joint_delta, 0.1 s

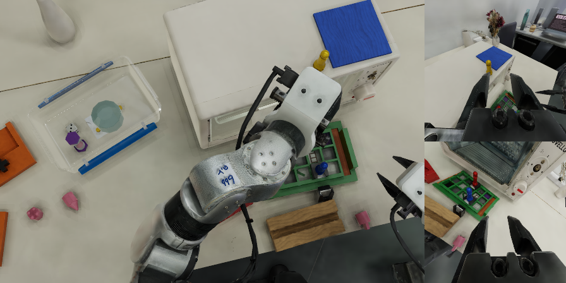R joints 40 -69 -35 -20 47 8 28, 227 -287 94, 76 29 -58, 53 -79 30, 29. L joints -89 -5 -19 11 -57 68 33, 337 -178 237, 61 -70 -38, -74 -67 2, 31. Camera 142 16 819, 25 -5 -97, -21 -98 0

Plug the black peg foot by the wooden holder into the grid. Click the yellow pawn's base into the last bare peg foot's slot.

R497497508542426418557501 L468517471604554432437501
